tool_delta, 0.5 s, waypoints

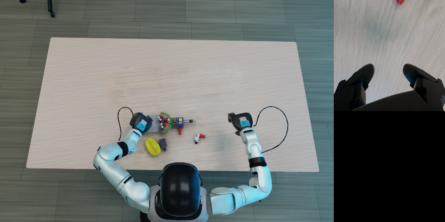R 330 1053 251, -1 100 1, -41 -1 91, 48, tips -13 53 128, -13 110 126, -47 42 56. L -116 1103 275, -23 94 26, 74 0 67, 21, tips 11 64 126, 10 93 129, 46 40 54. Camera 1200, 1 95 30, 100 -1 0

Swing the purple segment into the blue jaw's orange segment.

R500501499500500501506t500501500i500499500m500500500 L500502488499500501507t500501500i500499500
